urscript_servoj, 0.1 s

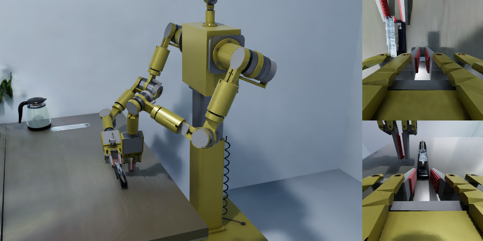R joints -66 91 -134 42 -79 48 -108, 477 34 17, 6 91 -40, 100 -6 0, 28. L joints -114 -90 138 -94 -32 94 39, 427 121 28, -2 -35 -94, -100 7 0, 11. Torso joints 233. Base. Camera 814 1782 872, -33 -88 -34, -94 35 0
servoj([-1.1602, 1.5822, -2.3413, 0.7366, -1.3798, 0.8358, -1.8874]) # right
rq_move(168) # right
servoj([-1.9836, -1.5782, 2.4077, -1.6334, -0.5529, 1.6392, 0.6851]) # left
rq_move(222) # left
set_torso([0.233])
set_base([0.000, 0.000, 0.0000])

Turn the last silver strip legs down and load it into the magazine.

rq_move(204) # right
servoj([-1.9969, -1.5899, 2.4217, -1.6118, -0.5412, 1.6472, 0.6766]) # left
rq_move(239) # left
set_base([0.000, 0.000, -0.0002])
